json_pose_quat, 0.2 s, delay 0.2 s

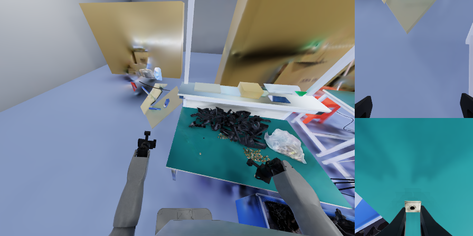R 336 -489 40, 0 0 -100, 69 -72 0, 14. L 595 305 83, 78 11 -62, 1 -99 -17, 89. Base. Camera 157 60 817, 69 0 -72, 0 -100 0
{"right": {"position": [0.336, -0.489, 0.040], "rotation": [0.001, 0.928, 0.373, -0.001], "gripper": 0.014}, "left": {"position": [0.595, 0.305, 0.083], "rotation": [0.077, -0.899, 0.033, -0.429], "gripper": 0.089}, "base": [0.000, 0.000, 0.000]}

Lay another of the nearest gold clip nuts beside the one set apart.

{"right": {"position": [0.349, -0.437, 0.044], "rotation": [0.000, 0.913, 0.408, -0.004], "gripper": 0.010}, "left": {"position": [0.596, 0.305, 0.083]}}
